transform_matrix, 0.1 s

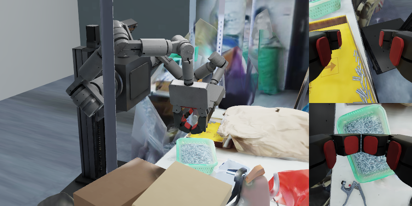R 497 -132 142, 1 29 -96, 100 -2 1, 1. L 408 167 49, -24 -73 -64, -94 34 -4, 106. Base. Head 0 30. Camera 917 -1691 884, -34 87 -34, 93 37 0
right matrix: 0.013 1.000 0.010 0.497 0.958 -0.015 0.286 -0.132 0.286 0.006 -0.958 0.142; gripper: 0.001
left matrix: -0.252 -0.938 -0.239 0.408 -0.590 0.345 -0.730 0.167 0.767 -0.043 -0.640 0.049; gripper: 0.106
base: 0.000 0.000 0.000
head: 0.000 0.524

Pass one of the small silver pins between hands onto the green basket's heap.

right matrix: 0.012 1.000 0.010 0.498 0.958 -0.014 0.286 -0.132 0.286 0.006 -0.958 0.142; gripper: 0.000
left matrix: -0.231 -0.938 -0.257 0.408 -0.538 0.343 -0.770 0.169 0.811 -0.040 -0.584 0.044
base: 0.000 0.000 0.001
